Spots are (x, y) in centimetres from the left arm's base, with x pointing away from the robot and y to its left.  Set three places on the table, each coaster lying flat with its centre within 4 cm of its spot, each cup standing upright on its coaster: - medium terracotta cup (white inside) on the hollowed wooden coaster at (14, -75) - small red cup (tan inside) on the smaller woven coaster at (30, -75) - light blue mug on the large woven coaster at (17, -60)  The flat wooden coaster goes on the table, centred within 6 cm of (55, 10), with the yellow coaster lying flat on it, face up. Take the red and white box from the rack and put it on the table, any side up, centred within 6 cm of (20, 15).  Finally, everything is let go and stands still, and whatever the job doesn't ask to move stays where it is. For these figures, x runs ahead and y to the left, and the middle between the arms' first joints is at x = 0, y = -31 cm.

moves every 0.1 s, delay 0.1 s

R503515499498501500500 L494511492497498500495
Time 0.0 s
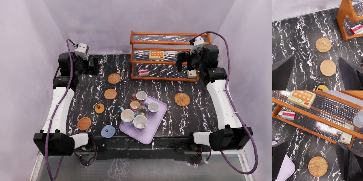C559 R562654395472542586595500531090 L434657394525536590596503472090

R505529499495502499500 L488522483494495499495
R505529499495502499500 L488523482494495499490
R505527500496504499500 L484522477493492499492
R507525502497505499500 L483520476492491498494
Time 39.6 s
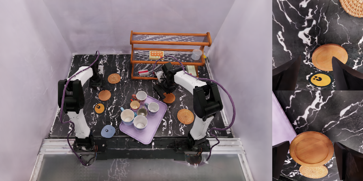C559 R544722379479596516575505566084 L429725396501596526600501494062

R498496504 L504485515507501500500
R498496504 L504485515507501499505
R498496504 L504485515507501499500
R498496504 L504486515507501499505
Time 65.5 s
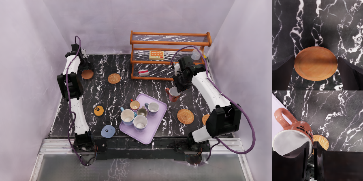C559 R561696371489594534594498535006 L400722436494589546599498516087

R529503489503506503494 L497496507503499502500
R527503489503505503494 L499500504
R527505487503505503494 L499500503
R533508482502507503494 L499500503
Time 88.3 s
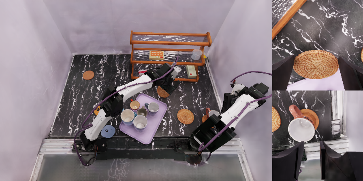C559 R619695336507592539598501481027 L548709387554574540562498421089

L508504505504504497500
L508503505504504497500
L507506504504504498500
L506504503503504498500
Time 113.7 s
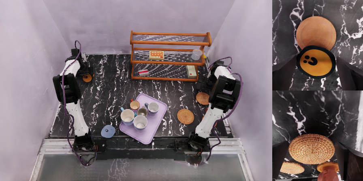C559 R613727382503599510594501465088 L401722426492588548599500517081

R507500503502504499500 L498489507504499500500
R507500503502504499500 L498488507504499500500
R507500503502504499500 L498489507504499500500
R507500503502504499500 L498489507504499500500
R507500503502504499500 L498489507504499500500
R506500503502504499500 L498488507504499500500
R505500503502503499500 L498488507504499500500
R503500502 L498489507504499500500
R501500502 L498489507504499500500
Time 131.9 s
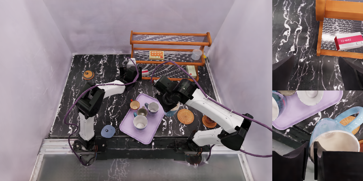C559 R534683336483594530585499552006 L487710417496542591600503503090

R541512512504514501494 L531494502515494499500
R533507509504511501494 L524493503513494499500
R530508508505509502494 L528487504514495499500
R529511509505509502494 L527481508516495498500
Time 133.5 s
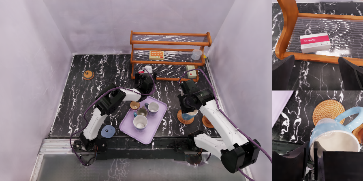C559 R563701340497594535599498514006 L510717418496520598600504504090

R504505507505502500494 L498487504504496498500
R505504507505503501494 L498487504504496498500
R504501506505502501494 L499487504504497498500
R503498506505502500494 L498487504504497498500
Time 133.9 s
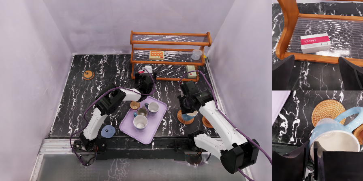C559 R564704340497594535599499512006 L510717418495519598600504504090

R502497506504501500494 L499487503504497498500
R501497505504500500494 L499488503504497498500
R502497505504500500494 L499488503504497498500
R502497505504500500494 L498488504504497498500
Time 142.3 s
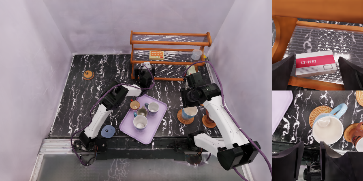C559 R566691345497592539599498512027 L508723433493516598600502507090

hold
hold
hold
hold
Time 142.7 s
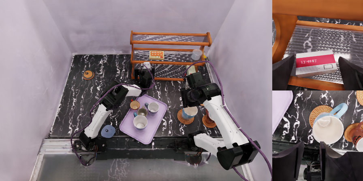C559 R566691345497592538599499512027 L508723433492517598600502507090

hold
L500499501501500500460
L500499501501500500460
L500499500501500500460
L501499500500500500460
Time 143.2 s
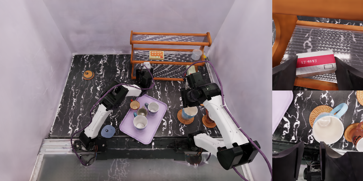C559 R566691345497592538599499512027 L508723433493516598600502507069

L501499500500500500460
L500499501500500500460
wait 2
L501493500
L501487499
L501479498
L501471498
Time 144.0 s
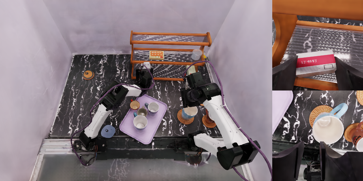C559 R566691345497592538599499512027 L508723433493517598600503507069

L501465495
L501461493
L502464485
L503469478
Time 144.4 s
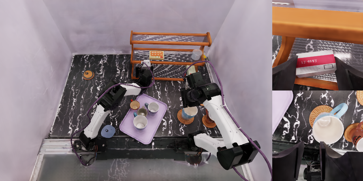C559 R566691345497592538599499512027 L508716432493517598600503507069

L504476466
L503479459
L500482465501497499490
R490501503500499500490 L488481469502497498490
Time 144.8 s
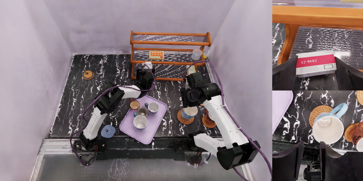C559 R566691345497592538599499512027 L509712423495518598600505504069

R480502506500497500490 L476481473502497497490
R472503508500496500493 L464482472501497497490
R465503511501494501500 L461478476503498495490
R463502515502494501500 L461476480504498494490
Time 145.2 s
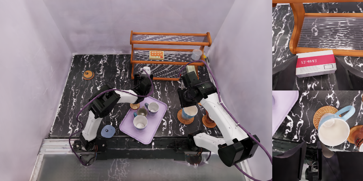C559 R561692345495593535598499518017 L504711410497521598600509502069

R460501518503494502500 L460479482504499493490
R469500516504496502500 L471484490503499494490
R467501516504496502508 L472487490502500495490
R464501516504495502508 L472488489502501495490
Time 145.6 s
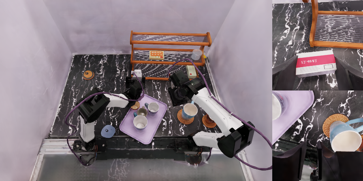C559 R550693348491594533596499528018 L492707403496520598600507503069

R456502518504493503506 L464491484501502496490
R465502515504495503500 L471489490502501496490
R465503515504495503500 L472488491502502496490
R463501515504495503500 L472490489502502496490
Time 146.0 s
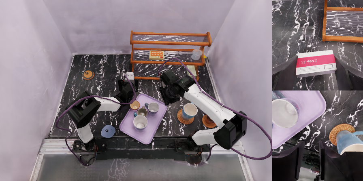C559 R540695351488594532593500536025 L481706397497521598600505502069

R454502517503492504500 L464495484501503498490
R462503514503494503500 L472493489501502498490
R463505513502494503500 L473491490502502498490
R461504512502493504500 L472492489501503498490
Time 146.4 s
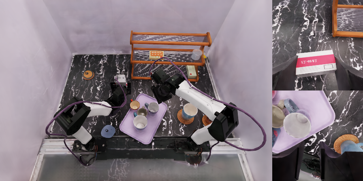C559 R530696355485594531590500543025 L471706392499522597600504501069

R453505513502490504500 L464498484500504499490
R461505510502492504500 L471497489
R461507509502491504500 L473498489500503500490
R460507510502490504500 L474502487498504501490
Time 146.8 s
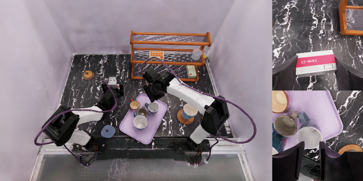C559 R519699358482594530587501549025 L460703387500521598600500499069

R453507513502488504500 L465505482497504502490
R460507510502489504500 L472503486498503502490
R464510507501489504500 L474503486498505502490
R466511506501489504500 L474508485496506503490
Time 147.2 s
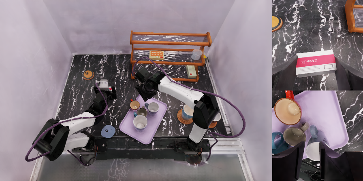C559 R509702362478594527582503557025 L449702382501520598600499499069

R461512508501487504500 L465512481495506503490
R466510506502489504500 L474509485496505502490
R473513503502490503500 L477509485495507502490
R479513502502492503500 L478513484494508502490
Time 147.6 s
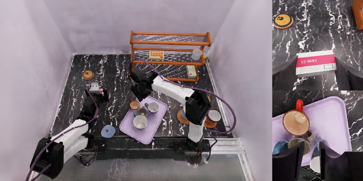C559 R501707364475594524577504564025 L438702377502519598600499498069

R480515503502492504500 L469515480493508502490
R483514502501494503500 L477513484494507502490
R487510499501495503500 L482514484494509502490
R490506497501496502500 L483517483493511501490
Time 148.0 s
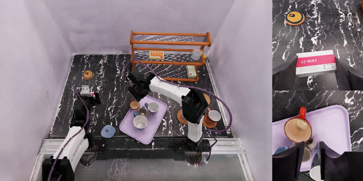C559 R498710366472593524574504568025 L426702373501520598600500499069

R492504496501497502500 L475518479493510501490
R494505495 L481512483495509500490
R494505495 L487511484496513500490
R495505495 L488513484495515499490
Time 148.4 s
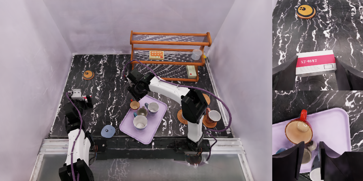C559 R497710366471592525573504568025 L414705367500524597600501500069

R495505495 L478513481496513499490
R495505494 L485509486497512499490
R496505494 L490507488499514499490
R496505495 L487502489501515500490
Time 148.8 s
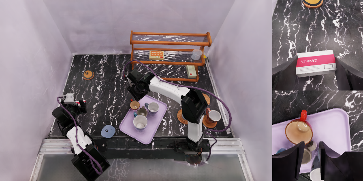C559 R497710366471592525573504568025 L404710361502529596600499498068

R495505495 L475499486502513501490
R495505494 L478494491503511502490
R496505495 L483496494504513503490
R496505495 L488497495505513503490
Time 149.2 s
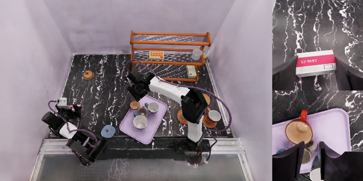C559 R497710366471592525573504568025 L396714356505532594600496495068

R495505494 L485499494504512502490
R495505495 L483500494503509501490
R495505495 L491497497504509501490
R496505495 L496499499505509500490
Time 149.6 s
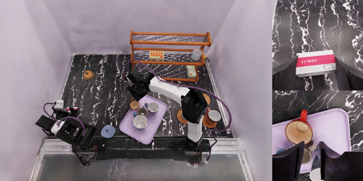C559 R497710366471592525573504568025 L390717353509533594600498491068

R496505495 L499500500505507499490
R496505494 L499500501505506498490
R496505495 L498498502505505497490
R495505495 L497498502505505497490
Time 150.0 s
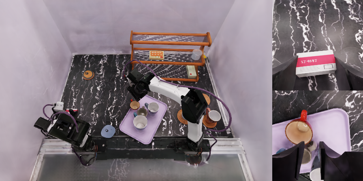C559 R497710366471592525573504568025 L389720352513534593599501486068

R495505495 L497498502505504497490
R496505495 L497497502505504497490
R496505495 L498494503505504497490
R496505495 L499493504505504496490
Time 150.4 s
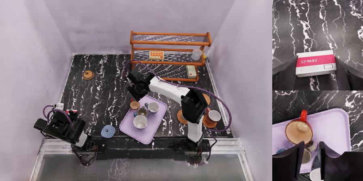C559 R497710366471592525573504568025 L388722351513535593599501485068

R495505495 L499491504505503496490
R495505495 L500490504505503496490
R496505495 L501490504505503495490
R498506495 L501490504505503495490
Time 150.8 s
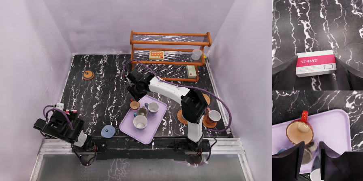C559 R496710366470592525572505569025 L387723351514535593599503484068

R498506495 L500490504505503495490
R499505495 L500490504506503495490
R499504496 L501491504506502495490
R499503497 L501491504505502495490
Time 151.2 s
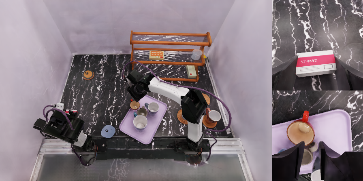C559 R496710366470592525572505569025 L387723351514535593599503484068

R500503497 L501491504505502495490
R500503497 L502491504505502494490
R500503497 L502491503505502494490
R500503497 L502491504505502494490
R500503497 L502491504505502494490
R500503497 L502491504505502494490
R499502498 L502491504505502494490
L502491503505502494490
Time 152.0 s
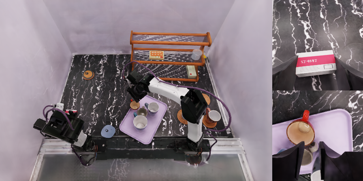C559 R496711365470592524572505570025 L387722351514535593599503484068

L502492503505502495490
L501494502504502496490
L502495502503502497490
L501496502502501497490
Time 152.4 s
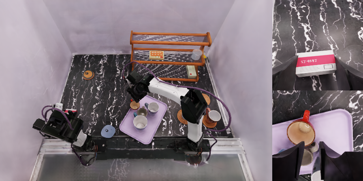C559 R496711365470592524572505570025 L387721352515532593599502483068

L501496502502501497490
L501496502502501498490
L501496502502501497490
R499507500 L501501501502501497490
R498514501 L501507501502501497490
R498523501 L501511502502501498490
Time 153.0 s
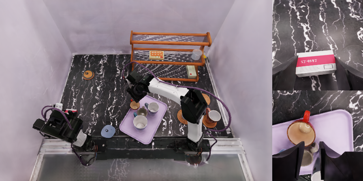C559 R496712365470592524571505570025 L387722352516532593599500483068

R498529502 L501512501502501499490
R498532502 L503511501
R497531503 L506512500502501498490
R496520504 L508509499502501497490
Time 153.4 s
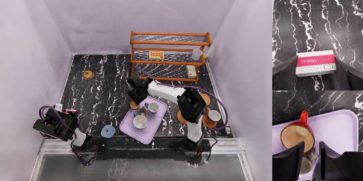C559 R496719365471593523571505570025 L386724352515532594599501483068

R495509505 L508506499502501497490
R495502504 L508503499502501497522
R497500503 L508503499502501497522
R498501502 L509503499501502496521
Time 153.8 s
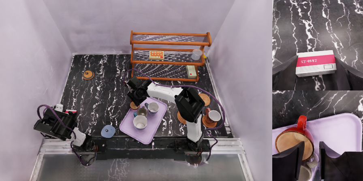C559 R496724365470592524571505570025 L385726353515532594599502483068

R499501501 L509504498501501496500
L509505498500501495500
L509505498500501496500
L509505498500501495500
R500502501500500500474 L509505498500501496500
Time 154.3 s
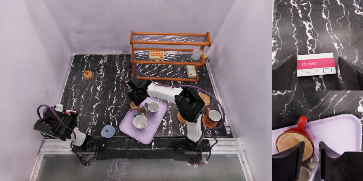C559 R495724365470592524571505570025 L385725353515531594598503483089

R500501501500500500474 L509505498500501496500
R500502501499500499484 L509505498500501496500
R500502501499500499495 L509505498500501496500
R500501501499500499495 L509505498500501496500
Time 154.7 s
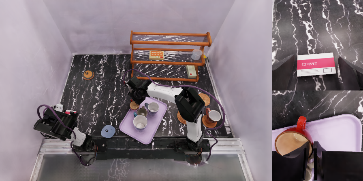C559 R495724365469592524571505570005 L385725353515531594598503483089

R500502501499500499495 L508505498500501496500
L508494498500501496500
L508483498500501496500
R498491504 L507465499501501497500
R497481507 L502448500
R495464508 L501446500
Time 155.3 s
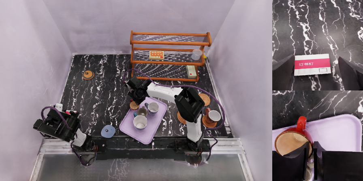C559 R495723365470592524571505570005 L387721352516531594598501483089

R495449510 L505453499500500496500
R499440509501502502495 L509474498499500493500
R506442507500503501495 L509488497498500492500
R514450502498504498495 L506496498499500493500
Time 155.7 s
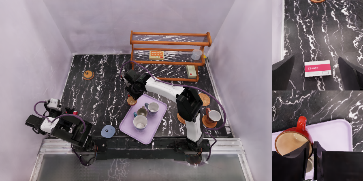C559 R491711369468591525571505571005 L386707353516530594598505482089

R529461506498508498495 L503497499499500495500
R540470512498511499495 L501496500
R551479515498514499495 L499495500
R542479511499511500495 L499495501
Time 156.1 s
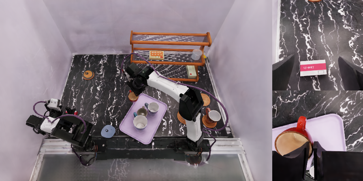C559 R496703372472593525574505567005 L388708352517530594598500482089

R542477508501511501495 L498495501
R541478506502511502495 L498495501
R548481507501512501495 L498495501
R539482507502510502495 L498495501
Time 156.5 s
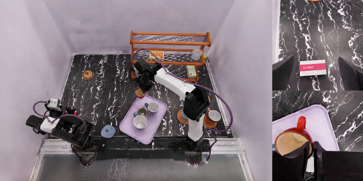C559 R508701375475593526581505559005 L388708352517530594598500482089

R541483509502511502495 L498495501
R541485506502511502495 L498495501
R547486507502512502495 L498496501
R537484507503510502495 L500498500
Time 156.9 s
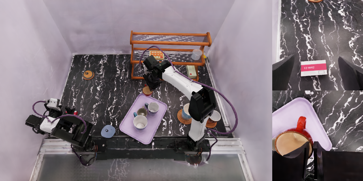C559 R520700378479594528587505550005 L387707352517530594598500482089

R538484507503510502495
R539485505503509502495
R546488504503511501495
R539487504503509501495
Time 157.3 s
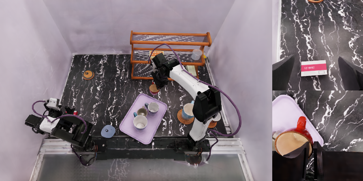C559 R531700381482594530591505540005 L387707352517530594598500482089

R539486504504509502495
R539488503504509502495
R546490502504511501495
R537489503504509501495
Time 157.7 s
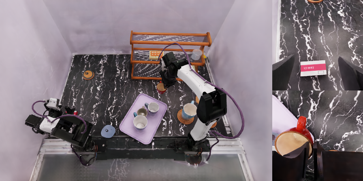C559 R543700382485594531595505531005 L388707352517530594598499482089

R537488504505509501495
R537489503505509501495
R545491501504510501495
R537490501505509501495
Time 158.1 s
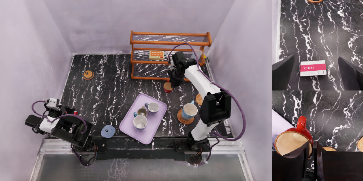C559 R555700383488594532598505521005 L388707352517530594598499482089

R537490500505509501495
R536492499505508501495
R543493499505510501495
R536492500505509501495
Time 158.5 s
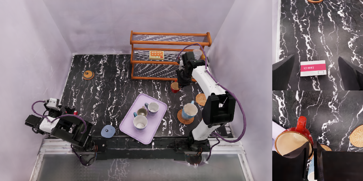C559 R566701383491594533599505511005 L387707352517530594598499482089

R537492499505509500495
R536493498505508500495
R542495496505509501495
R536493496505508500495
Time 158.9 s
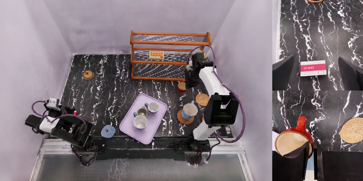C559 R578702382495594534600505501005 L387707352517530594598499482089

R536494495505508500495
R534494495505508500495
R541496494505510500495
R535495495505509500495
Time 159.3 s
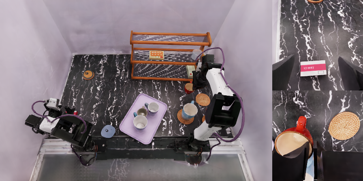C559 R589704381498594535599505491005 L387707352517530594598499482089

R535497494505508499495
R534500493504508499495
R539503491504510500495
R533500493504508500495
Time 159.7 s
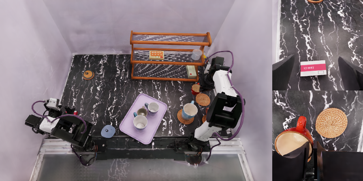C559 R601706378502594535598505481005 L387707352517530594598499482089

R530503493504508499495
R524506494504507499495
R523509493503508500495
R524507494503508500495
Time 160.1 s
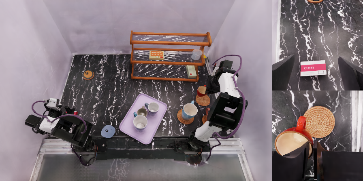C559 R609708375505593535596505472005 L387707352517530594598499482089

R520503497503506499495
R514505499503505499495
R509507499502504500495
R509509498502504500495
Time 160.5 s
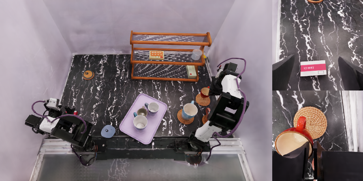C559 R614710374508593536594505467005 L387707352517530594598499482089

R510508498502504500495
R510507498502505500495
R509507499502505500495
R508506499502504500495
